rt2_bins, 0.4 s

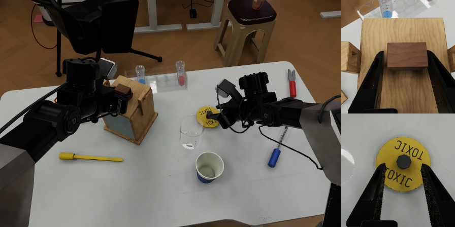R 461 -199 61, 53 46 -71, 65 -76 0, 42. L 501 84 171, 68 -48 -56, -57 -82 1, 47. Camera 74 13 688, 54 -9 -84, -16 -99 0

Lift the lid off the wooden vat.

0 128 128 128 128 128 128 141 128 128 126 129 129 128 255
